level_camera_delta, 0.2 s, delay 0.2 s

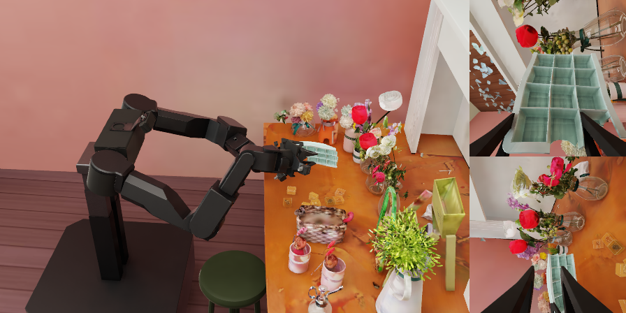R 250 961 1394, 89 24 38, -15 96 -26, 29. L 242 1053 1576, 96 -30 -1, 28 91 30, 68. Base. Camera 1204, 0 56 83, 100 0 0

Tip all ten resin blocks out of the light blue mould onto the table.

R500500500500500500501 L500508524467500510459 B500500500
